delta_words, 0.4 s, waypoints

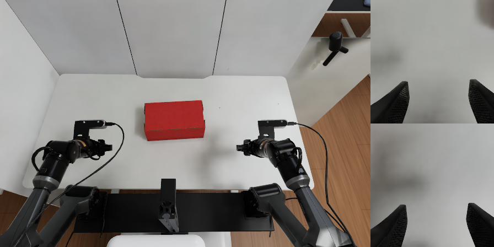R 264 762 319, -1 90 43, 100 1 1, 60. L -319 758 314, 0 90 43, 100 0 1, 59. Camera 933, 1 88 48, 100 -1 0

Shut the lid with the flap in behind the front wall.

done
